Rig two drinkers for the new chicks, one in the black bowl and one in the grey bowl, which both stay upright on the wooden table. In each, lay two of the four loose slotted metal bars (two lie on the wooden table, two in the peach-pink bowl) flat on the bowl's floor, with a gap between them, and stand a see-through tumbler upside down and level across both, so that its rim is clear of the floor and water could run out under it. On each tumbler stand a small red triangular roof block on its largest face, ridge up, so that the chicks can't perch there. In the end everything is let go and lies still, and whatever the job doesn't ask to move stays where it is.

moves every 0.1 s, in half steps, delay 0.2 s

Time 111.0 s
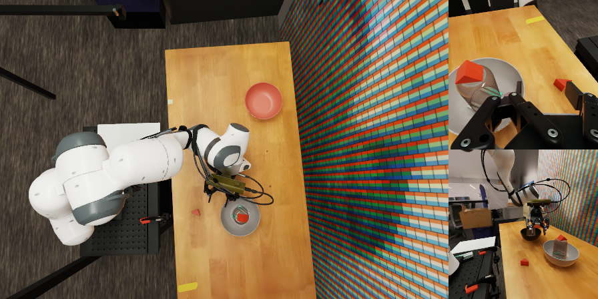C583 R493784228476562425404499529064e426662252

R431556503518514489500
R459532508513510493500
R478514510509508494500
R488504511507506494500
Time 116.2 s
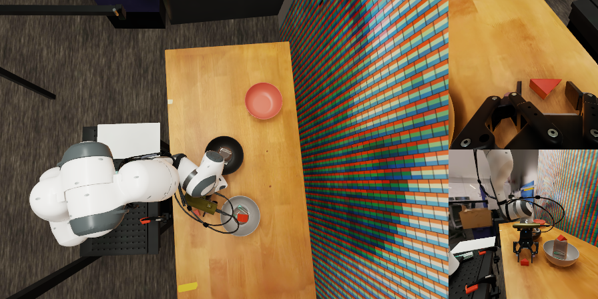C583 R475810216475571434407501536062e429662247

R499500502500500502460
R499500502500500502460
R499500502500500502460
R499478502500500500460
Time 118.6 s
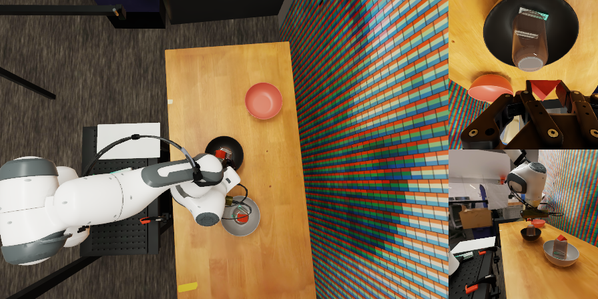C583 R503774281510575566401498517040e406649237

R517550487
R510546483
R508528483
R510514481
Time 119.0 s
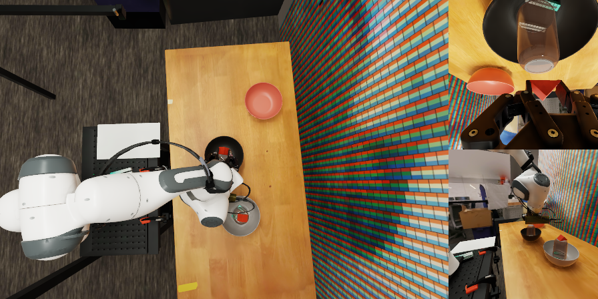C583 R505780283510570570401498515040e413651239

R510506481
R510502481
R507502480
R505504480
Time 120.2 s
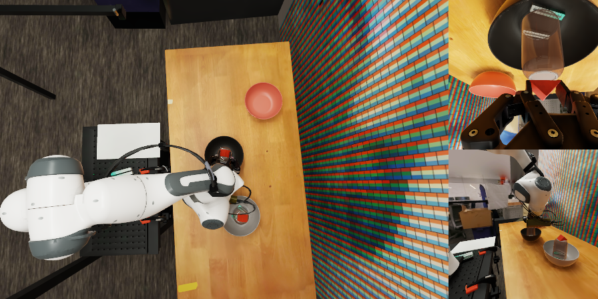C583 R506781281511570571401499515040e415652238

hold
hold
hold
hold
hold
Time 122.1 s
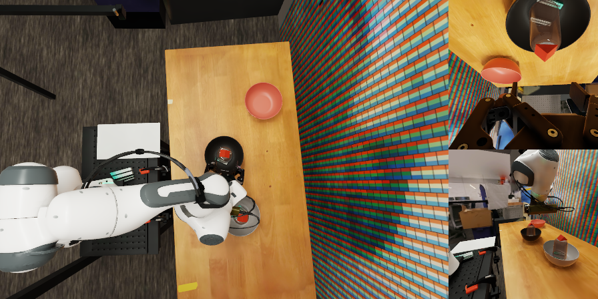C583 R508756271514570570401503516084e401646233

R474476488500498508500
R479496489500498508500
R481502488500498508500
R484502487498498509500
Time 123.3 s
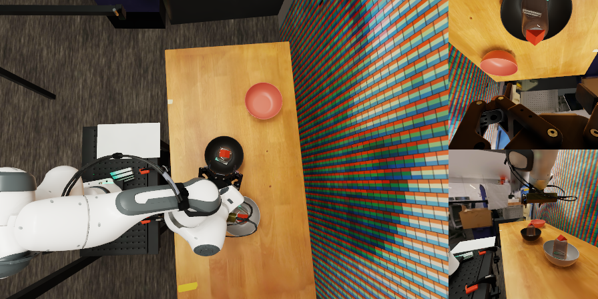C583 R504749268511571570401500516088e393645231

hold
hold
hold
hold
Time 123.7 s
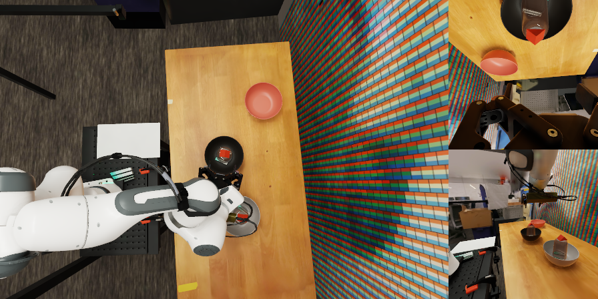C583 R504749268512571570401500516088e392644231

hold
hold
hold
hold
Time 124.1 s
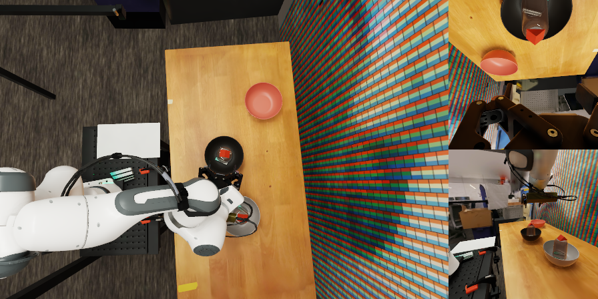C583 R504749268512571570401500516088e392644231

hold
hold
hold
hold
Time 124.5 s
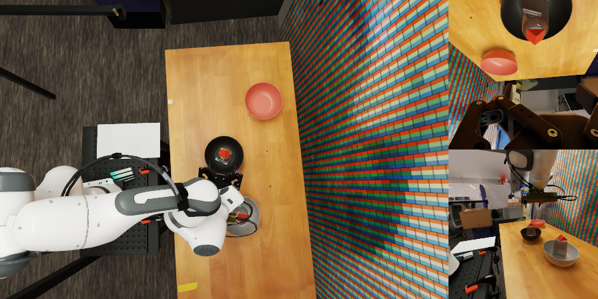C583 R504749268512571570401500516088e392644231

done
